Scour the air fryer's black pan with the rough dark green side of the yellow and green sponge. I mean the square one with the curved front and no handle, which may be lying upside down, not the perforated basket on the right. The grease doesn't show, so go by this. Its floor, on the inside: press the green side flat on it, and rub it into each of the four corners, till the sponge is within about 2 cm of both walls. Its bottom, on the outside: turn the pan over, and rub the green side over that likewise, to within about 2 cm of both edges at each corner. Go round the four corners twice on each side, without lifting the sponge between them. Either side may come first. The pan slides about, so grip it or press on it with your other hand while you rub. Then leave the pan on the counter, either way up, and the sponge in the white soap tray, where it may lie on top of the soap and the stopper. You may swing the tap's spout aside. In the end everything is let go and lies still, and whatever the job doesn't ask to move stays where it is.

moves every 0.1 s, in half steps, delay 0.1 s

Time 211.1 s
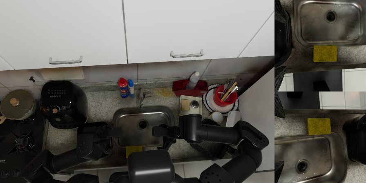C565 R529799311460592504506499600091e625721288 L464794307524597501504500400090e391738257

R467508488498496496500 L470490496
R471508490e464504536 L468490496500494498500
R469508490500498496500e466498536 L470490496500494498500
R480506495 L476492497
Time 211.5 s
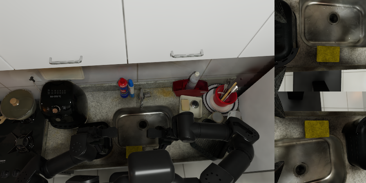C565 R524801308463593502505499600091e619724294 L458792306526597502508500400090e388735251

R476508495500496496500 L476494497500496500500
R478512493 L472494496500494498500
R475514490498498496500e466496528 L470492496502494498500
R477516489e464490532 L468492494500494500500
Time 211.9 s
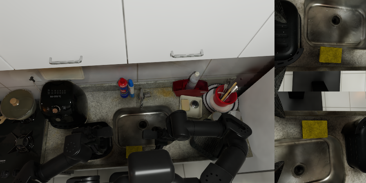C565 R520803307466594502504499600091e613725299 L454791306527596503511500401090e386732245

R474512494500496496500 L470492492500494500500
R476512493500496494500 L470492494500494498500
R475514490 L470494494500494498500
R476512493500498496500e468486524 L476496495
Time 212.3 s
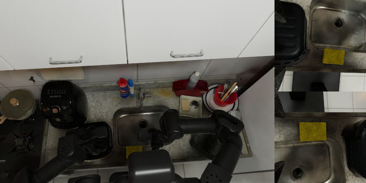C565 R515805306469595502502499600091e606724304 L448788306528596505515501401090e385730238

R481516489e468480526 L476496495498496498500
R480516499502498496500 L472494494500494498500
R480516495500498494500 L470494496500492498500
R477516491 L472494494500494498500
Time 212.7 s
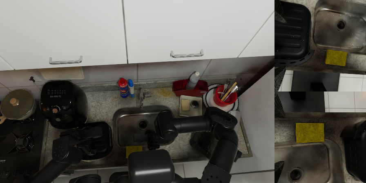C565 R512808304472596502502499600091e600723308 L443787305529595506519501402090e385731231

R477518491500498496500e461492520 L470492496500494498500
R479520489498498494500e459488522 L470492494500494498500
R480518495500496494500 L472492496500494498500e502492474
R478514497 L476494497e497486480
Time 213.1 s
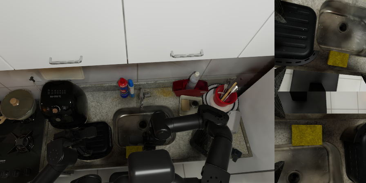C565 R508811302475597501500499600091e593723312 L437785304531595507523500403090e387733225

R480512493500498498500 L474494498500496500500
R482514493500500496500e469492512 L478494497500494500500
R485514491e469490512 L480496497
R488510497500498496500 L484496497500496498500
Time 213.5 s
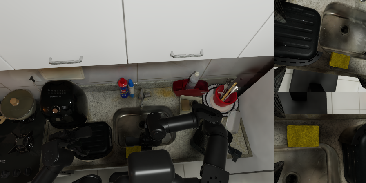C565 R504814301477597501500499600091e587723314 L433784304531595509526500403090e387732222

R488510497 L484496497e497486486
R488510497 L486496497e495480488
R490510495500498498500 L484496497500498502500
R490508495 L488498499
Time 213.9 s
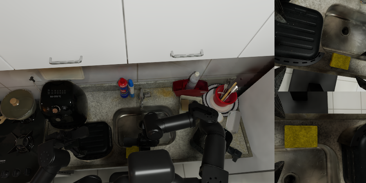C565 R502815301479598500499499600091e583722315 L430783303532594509528500404090e387731219

R490508495 L490498499
R492508496500500498500e482494505 L490498497500498498500
R492508496e480494505 L490496497
R492506500500500498500 L490498499e495482492
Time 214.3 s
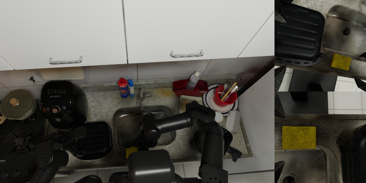C565 R501817300480598500498499600091e581722315 L428783303532594510529500404090e388730218

R492506498 L490498499500498500500e492478494
R492506498500498498500 L488498497
R492508496 L490498497
R492508496 L492496498500498500500
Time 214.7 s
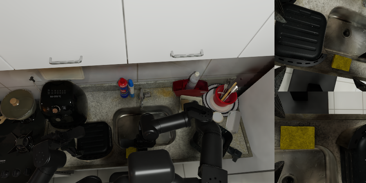C565 R499817300481598500498499600091e578722316 L426782303532594510531500405090e387728217

R494508498500500498500 L490498499
R492508498 L490498499
R494506496 L492498498e496486494
R498506496 L496498498e496486494
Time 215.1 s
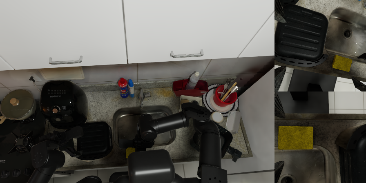C565 R498818300481598500498499600091e576722316 L425781303532594511532500405090e388728216

R498504496
R498504498
hold
hold
hold
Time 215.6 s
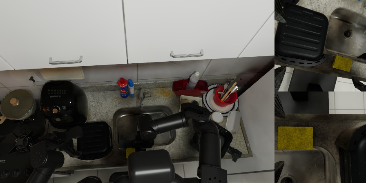C565 R498819299482598500498499600091e576723316 L424781303532594510532500405090e387727215

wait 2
R496510500
R490522501
R490528499
R490528497
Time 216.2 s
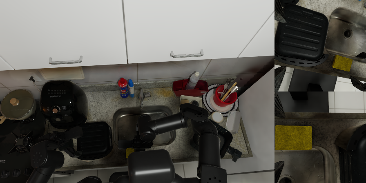C565 R497822300481598500498499600091e574724316 L424781303532594510532500405090e387727215

R490528497
R492518498500502498500
R496518498
R498520498
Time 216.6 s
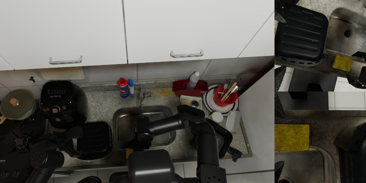C565 R495826300482598501498499600091e572727315 L424781303532594510532500405090e387727215

R500522498
R500520498
R500518498e503522490
R500516498e503524490
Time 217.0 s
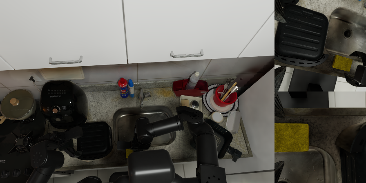C565 R495830300482598501498499600091e571729314 L424781303532594510532500405090e387727215

R498512496
R502512500
R502512502
R502512498
